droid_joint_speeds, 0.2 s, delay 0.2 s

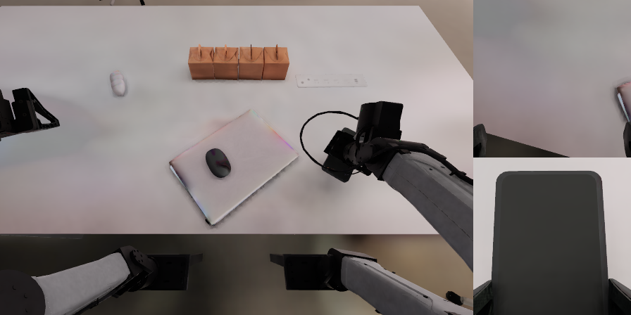R joints -9 76 43 -26 14 22, 307 -320 97, 45 -31 -84, -57 -82 0, 76. L joints 37 82 100 -84 8 17, 251 388 300, 39 11 -91, 30 -95 1, 98. Camera 59 2 583, 43 0 -90, 0 -100 0

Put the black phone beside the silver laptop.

[1.00, 0.23, 0.23, -0.27, 0.24, 0.54, 0.28, 0.00, 0.00, 0.00, 0.00, 0.00, 0.00, 0.00]
